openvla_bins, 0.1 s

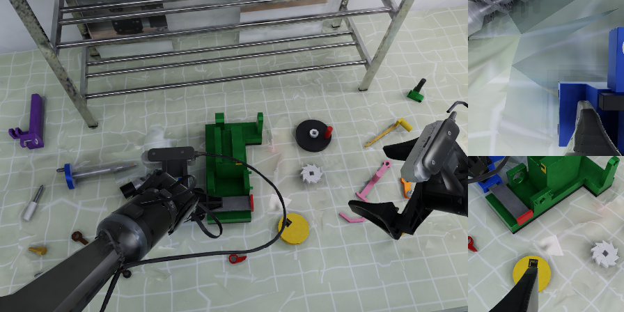R 209 32 521, -59 -9 80, 60 -72 36, 100. L -93 92 662, -3 17 99, 100 -6 4, 32. Camera 676, 0 -48 -88

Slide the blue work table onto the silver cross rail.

123 120 131 130 122 125 254 129 128 128 128 128 128 0
